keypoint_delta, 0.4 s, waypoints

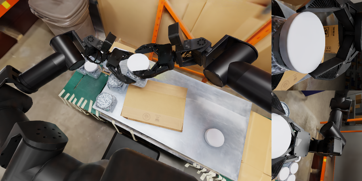R -9 459 282, -90 43 9, 10 0 100, 90. L 21 541 271, 85 41 -34, -37 0 -93, 92. Camera 914, 0 94 33, 100 0 0

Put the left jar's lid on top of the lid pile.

R518483496504499541497500460 L487501525517500539485501464
